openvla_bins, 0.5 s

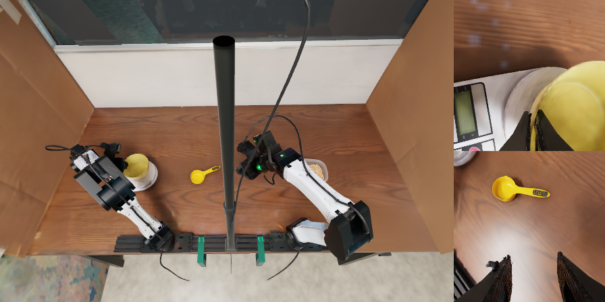R 62 68 881, -52 22 83, 72 -41 56, 38. L -455 64 1010, 26 0 96, 96 -8 -26, 7. Camera 959, -1 -56 -83

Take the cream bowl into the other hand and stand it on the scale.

128 128 127 129 127 128 105 126 139 140 128 128 128 0
